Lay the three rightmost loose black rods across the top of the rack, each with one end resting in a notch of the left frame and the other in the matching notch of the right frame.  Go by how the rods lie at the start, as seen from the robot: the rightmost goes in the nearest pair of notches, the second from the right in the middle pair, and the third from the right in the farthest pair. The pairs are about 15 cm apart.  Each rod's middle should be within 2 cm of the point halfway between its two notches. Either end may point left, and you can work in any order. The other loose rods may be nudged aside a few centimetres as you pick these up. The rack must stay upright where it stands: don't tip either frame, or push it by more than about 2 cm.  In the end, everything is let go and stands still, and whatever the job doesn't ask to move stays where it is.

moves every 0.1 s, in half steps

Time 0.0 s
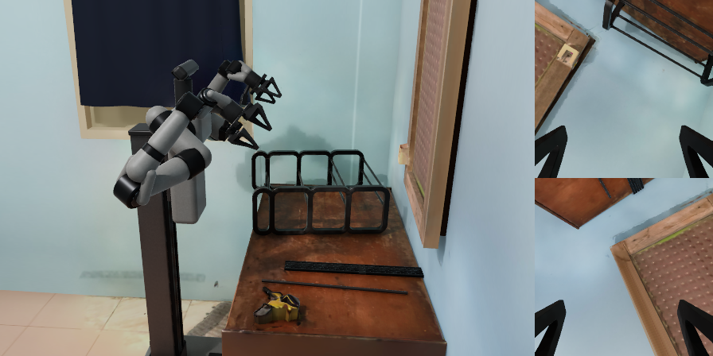C520 R501599608576564492541461582089e409628581 L513595734579561490477544587089e429628780

R506530499499494506492 L508508499499496506500
R512558499497490512492 L518518498497492512500
R516576496496490517495 L522524496498492516500
R514574497495488515491 L522526498498492516490
R514574499495488515491 L522526498496490517491
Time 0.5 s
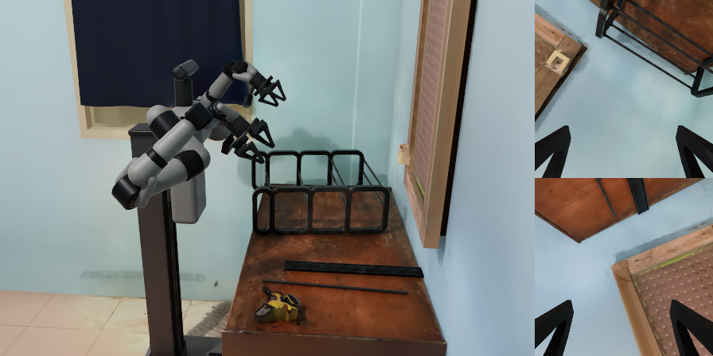C520 R505613608570571496537467587074e408629581 L517599733573568493468544584081e432624781

R514576499495490515500 L522526498496490517500
R514574499496488517492 L522526498496490517495
R514574499496488517492 L522526498496490517495
R514572501493488515495 L522524500495490515500
R512574501493488515491 L522524500495490515495
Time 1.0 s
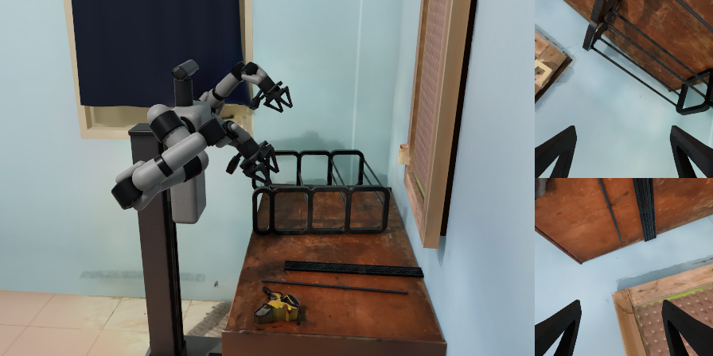C520 R509631607562579499533475591061e408629580 L522605732564577495456542579073e436619783

R512576503494488517491 L522524500493490515495
R512574501494488517495 L522522500493490515500
R512574501493488515491 L522522500493488515495
R514576501493490515491 L522522500493488515495
R514574499494490517495 L522524500493490515500
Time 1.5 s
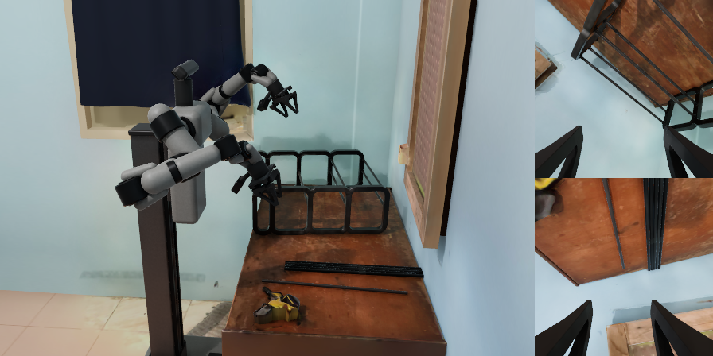C520 R512650607551586500526485595046e412627577 L527610730554584495444540573064e441615784

R512572499494490517492 L522524500491490513495
R512572499493490515492e529494487 L522524500491490513495
R512574499493492513500e531494487 L522522500491490513500
R514562501493492509494 L522520498491490511496
R516562498493492509494 L522522496489490511500
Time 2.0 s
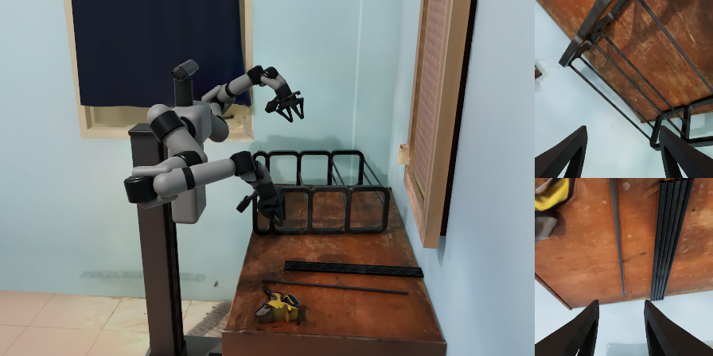C520 R515668607541591499520492598034e418623574 L532615730545589493434538565056e446611785

R512572497495494511500 L524522498489490511500
R510572497495496509495 L524522498489490511495
R504578500495496509495 L522522496489490511495
R504578498495496511500 L522522496489490511500
R502576498497496508500 L519522494487490511495
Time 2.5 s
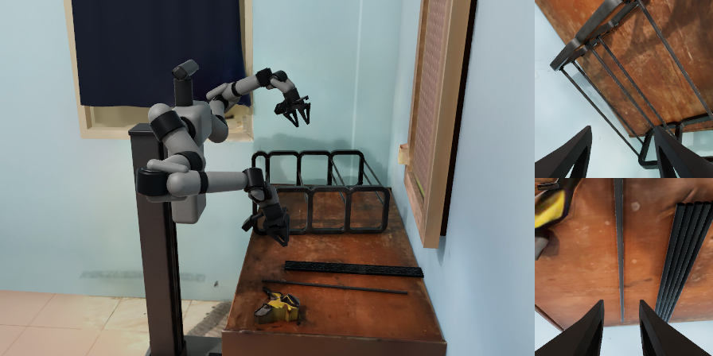C520 R518686607536593497517497599027e427617571 L538620729537592488426537556048e450608784

R502576498497496506500 L519524494485490512495
R498580498497498506500 L520524496487490511500
R498574498496498504500e554464494 L520522498489490509495
R496562498e554460496 L518518496489492507495
R508532499 L514516497491492507500
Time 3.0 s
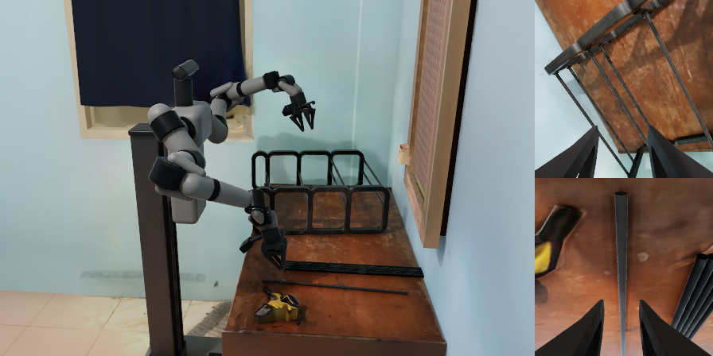C520 R516705608531595497516498599027e438612570 L542624728531593482419536547039e453606784

R525514493495498494500 L510514499493492507500
R505528493 L510512497492494505500
R496528498e537476506 L508510499492496505500
R498522498e537472506 L506510499494496505500
R502514496 L506510499494496503500
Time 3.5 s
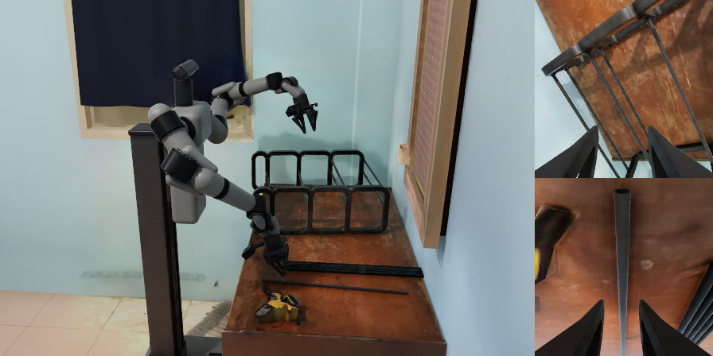C520 R517710607531595496516499599027e446607571 L544626727529593479417535543039e455605784

R510508497 L506510499494496503500
R504512496 L506510501494496505500e504490504
R504510496e529478509 L506508501496496502500e504488504
R502512498e535474510 L506490497
R501510494 L510484499496496496500
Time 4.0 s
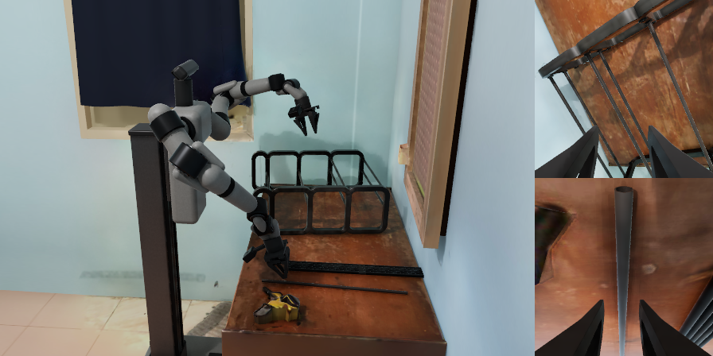C520 R518713607532595496515500599027e451604573 L545628727527594478415534541039e456604784

R504504496 L504500502
R500502496 L502504502
R502500496
R502500496
hold
hold
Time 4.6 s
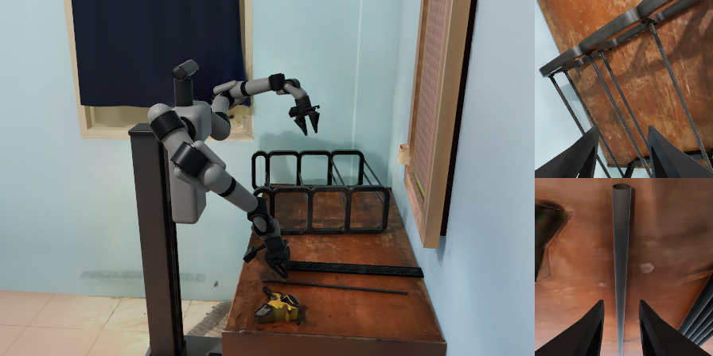C520 R518713607532595496515500599027e452603573 L545628727527593477415534539039e456604784

hold
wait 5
R500508500
R500512500
R500514502
R501514506e529488511
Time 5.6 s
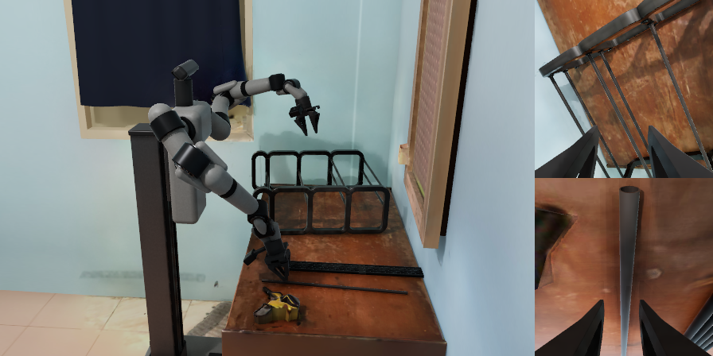C520 R519715607532594495515500599027e453604573 L545628727527593476415534539039e456604784

R502514504e536484514
R496510500
R504506500
R502510500
R500510502e525490511
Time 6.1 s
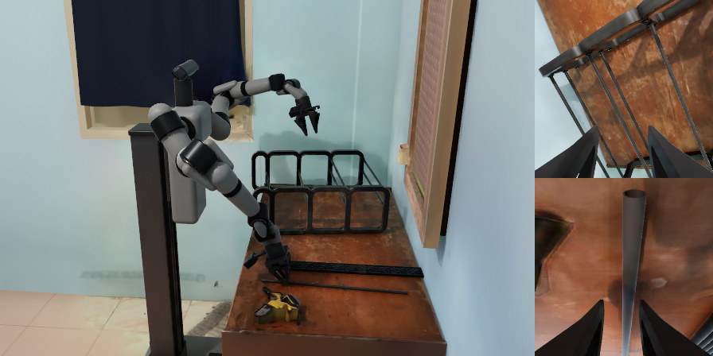C520 R519717606533594495516500599027e458602575 L545628727527593476415534539039e456604784

R499508508e530486515
R496508502
R502504502
R502504502
R504504502e521490512
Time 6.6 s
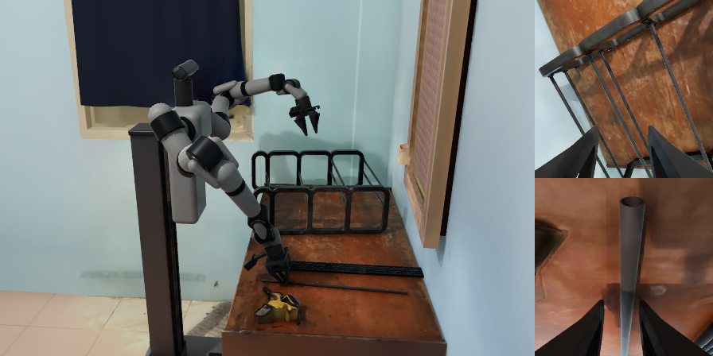C520 R519719607533594495515500599027e462601577 L545628727527593476414534539039e456604784

R498508504e526490515
R496508502
R500500500
hold
hold
hold
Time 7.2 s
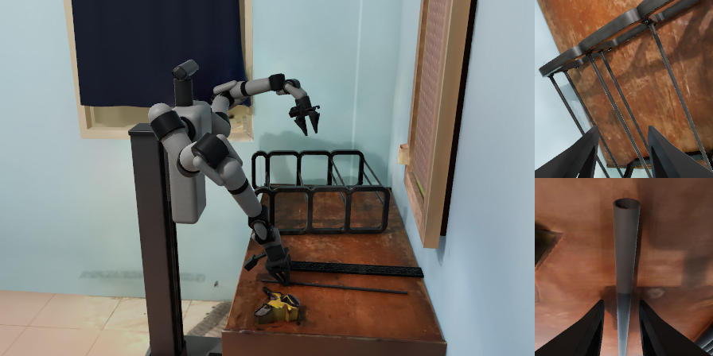C520 R519720607532594495515500599027e465599579 L545628727527593476414534539039e456604784

R498502500500500500472
R498502500500500500472
R498500502500500500487
R498500502500500500491
R500500500500500500491
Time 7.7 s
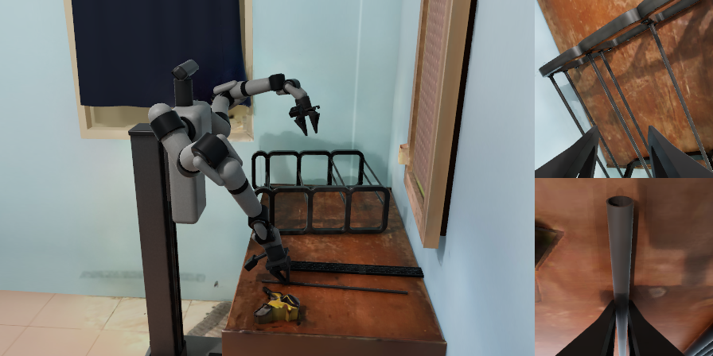C520 R519719607533594495515500599009e464598579 L545628727527593476414534539039e456604784

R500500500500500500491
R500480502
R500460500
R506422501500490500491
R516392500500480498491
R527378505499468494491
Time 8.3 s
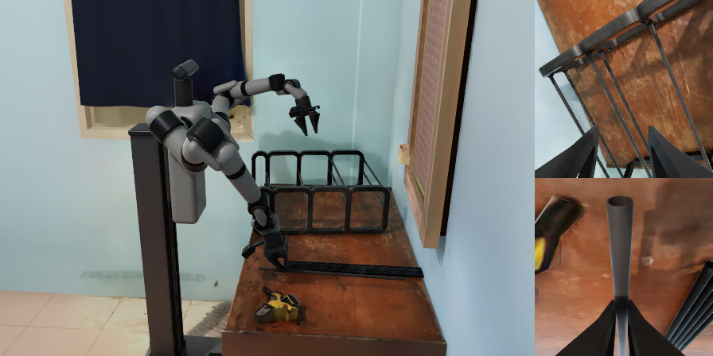C520 R518705607531595499506499600006e461587579 L545628727527593476414534539039e456604784

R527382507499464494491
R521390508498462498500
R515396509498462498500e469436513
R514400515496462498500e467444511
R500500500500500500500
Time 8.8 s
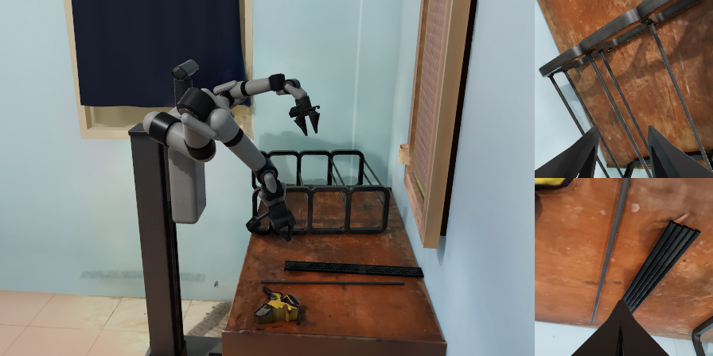C520 R522682609532595507477501597000e456570583 L545628727527593476414534539039e456604784

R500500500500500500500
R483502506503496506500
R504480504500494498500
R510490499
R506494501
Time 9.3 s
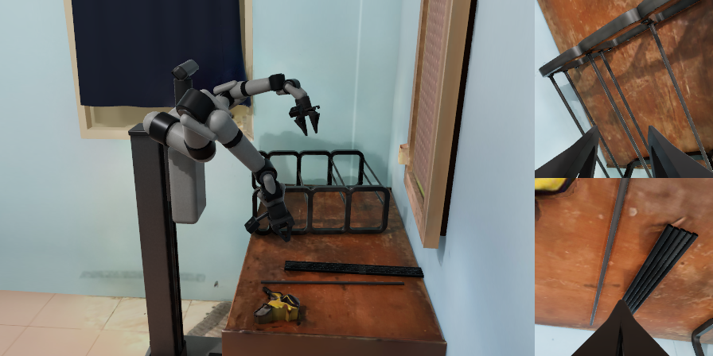C520 R520683610530595508477499597000e456571582 L545628727527593476414534539039e456604784

R504494502
R502526498498504498524
R500556496498512498524
R492562497500512502518
R486566499502514504500
R498566498502516498500e500568476
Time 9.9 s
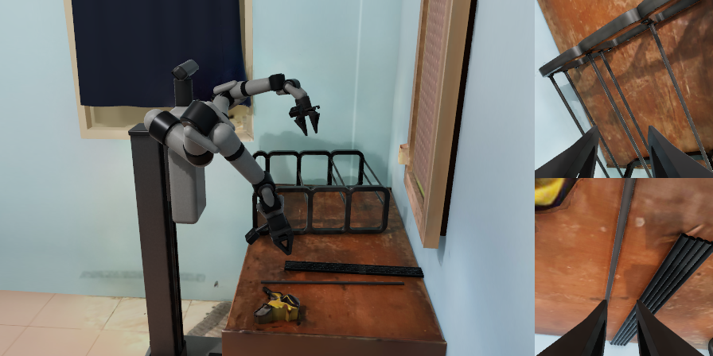C520 R520694609532595504485501599022e458579580 L545628727527593476414534539039e456604784

R492562499502514500500e496564476
R486558499502512502500
R498546498500510500500
R498542498500510500500
R492538501500508502500
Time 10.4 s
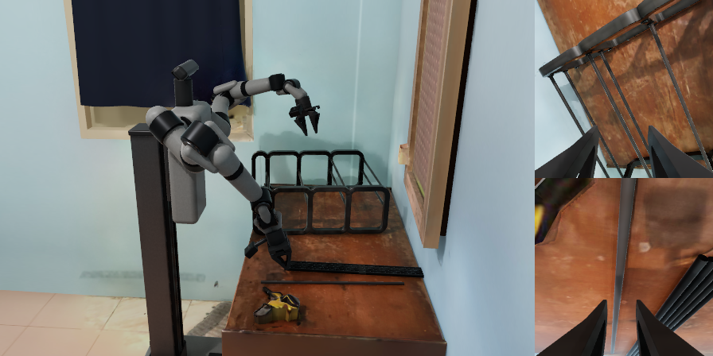C520 R519706608533594502495500600022e458591577 L545628727527593476414534539039e456604784

R492530501500506500500
R498518498e498518496
R498514498500504500500
R500514498
R498516500
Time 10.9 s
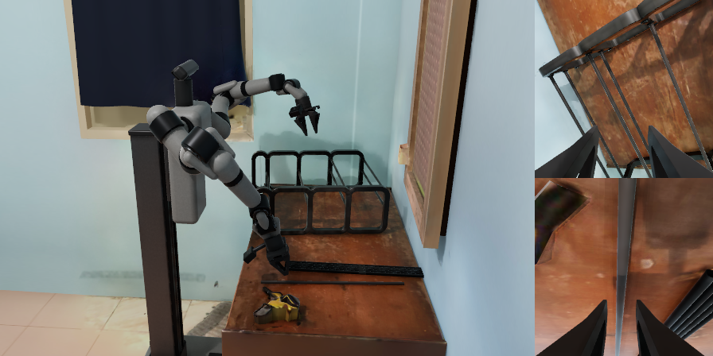C520 R518711608533594501498500600022e459595576 L545628727527593476414534539039e456604784

R498516500500504500500
R500512500
R500510500
R500510500
R498508500e513498507
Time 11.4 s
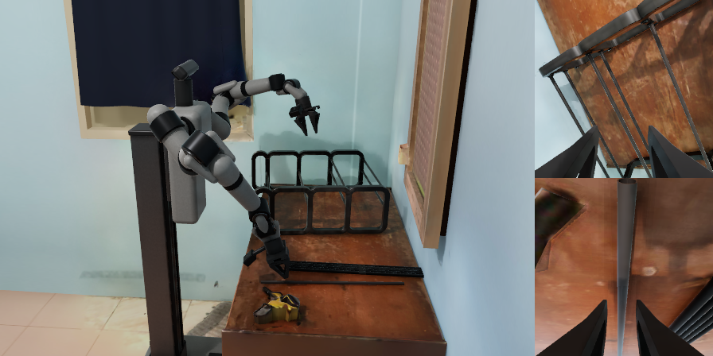C520 R519713608534594500499500600022e459597576 L545628727527593476414534539039e456604784

R498504500e511496505
R496504500
R496504500
hold
R498510502500504502500
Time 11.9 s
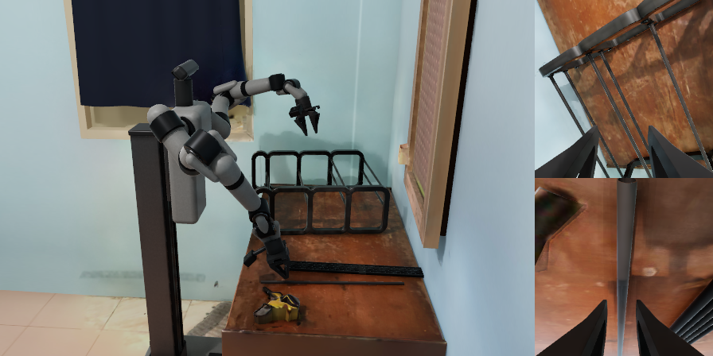C520 R519713607533594500500500600022e460596577 L545628727527593476414534539039e456604784

R498518502
R496520504500502502500
R498518500
R500516502e521500512
R500512502e524496514
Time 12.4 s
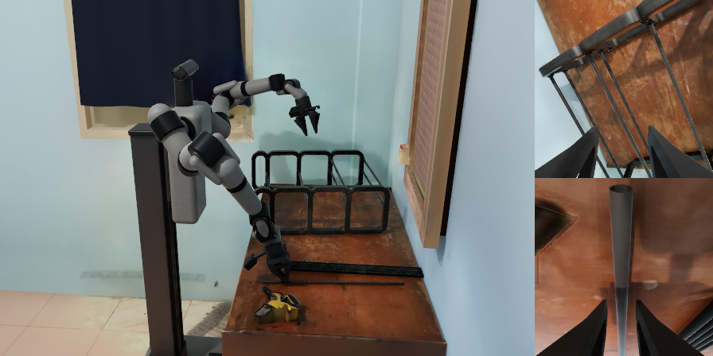C520 R519717608533594500501500600022e463598578 L545628727527593476414534539039e456604784

R496512500
R496514498
R496512500
R496508502
R500504502e515494510
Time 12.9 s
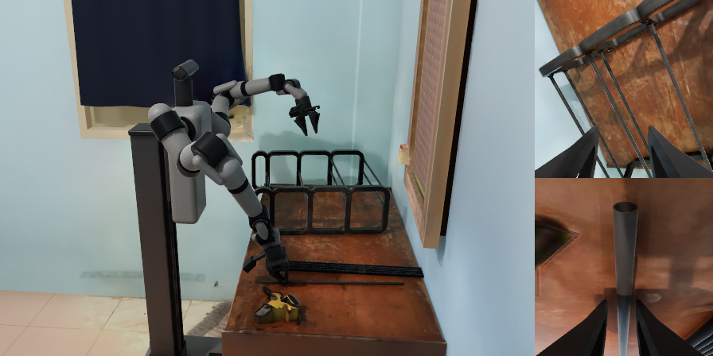C520 R518719608532595500501500600022e465599579 L545628727527593476414534539039e456604784

Re515492510
R496502500
hold
hold
hold
R498502498500500502477
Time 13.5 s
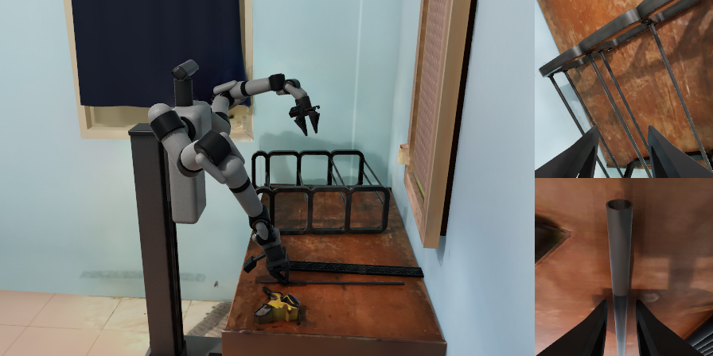C520 R518720608532595500501500600016e466598580 L545628727527593476414534539039e456604784

R498502498500500502477
R500500502500500500490
R502500500500500500491
R500500500500500500491
R502500500500500500491
R500480500
R502460500
R508418503500492500491
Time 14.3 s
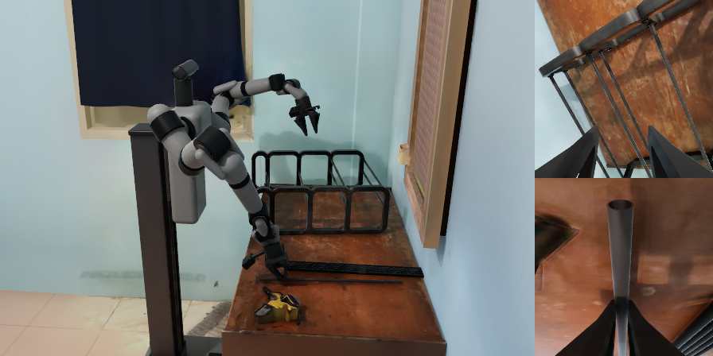C520 R517715608530595500500500600009e465593581 L545628727527593476414534539039e456604784

R516386502500484498491
R529370505501476494491
R531370507499472494491
R526376513500468496491e461422512
R522378518498466496491e457430512
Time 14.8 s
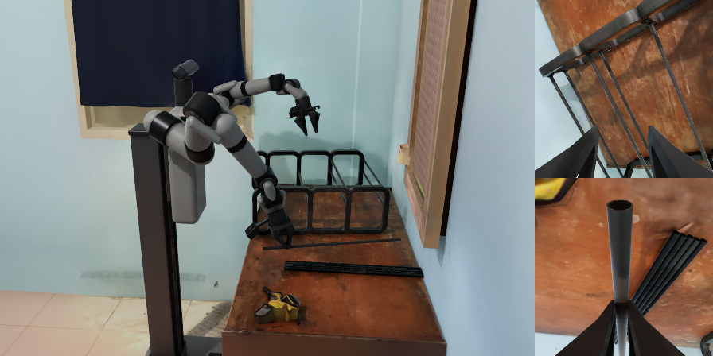C520 R520686610529595507478500598009e459571584 L545628727527593476414534539039e456604784

R521382528497466494491
R518384538497462494491
R517398552495458494491
R518410560491458493491
R511438563491464495491e495486511
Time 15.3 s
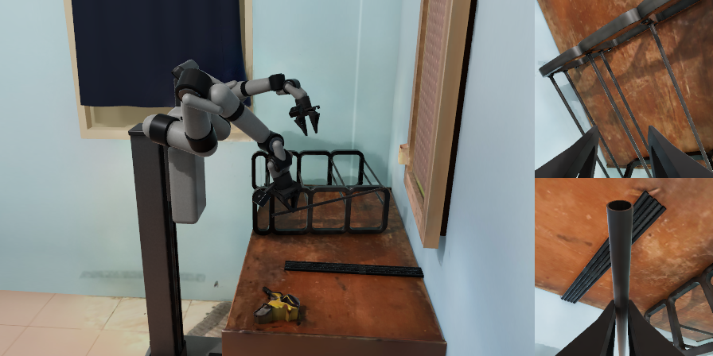C520 R524660623529595514447504585009e454558590 L545628727527593476414534539039e456604784

R508458561491470495491e502500504
R508470559495476494491
R504484562496478496491
R503490566494476497491
R505492570494476497491e528510515
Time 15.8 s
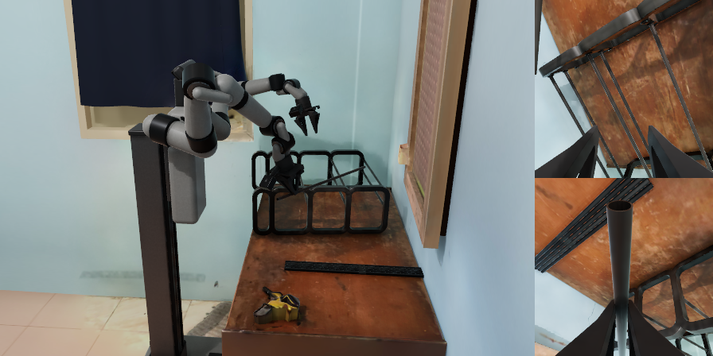C520 R526653640531594515429512570009e457555595 L545628727527593476414534539039e456604784

R505496544496486498491e517522494
R504498540496488498491
R508494555495482494491
R512488573495474490491e530510519
R509492545497484494491e522526498
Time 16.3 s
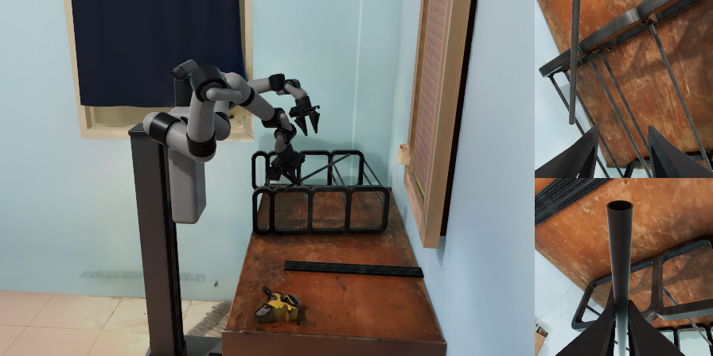C520 R528650654533593517420518557009e463558599 L545628727527593476414534539039e456604784

R502500536498488498491
R504498542498486496491
R507492550497484494491e523518510
R506492540498488496491e522528498
R503500528498490498491
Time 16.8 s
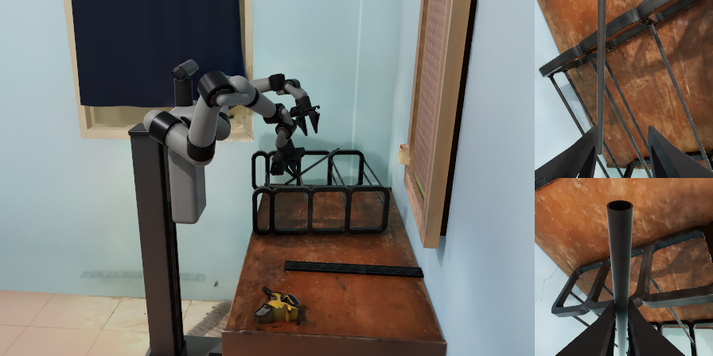C520 R529649664533593519415521548009e468562600 L545628727527593476414534539039e456604784

R504502520498492498491
R505498514498494496491
R503496514500494496491e511528487
R504496516500494496491e512534485
R505498514
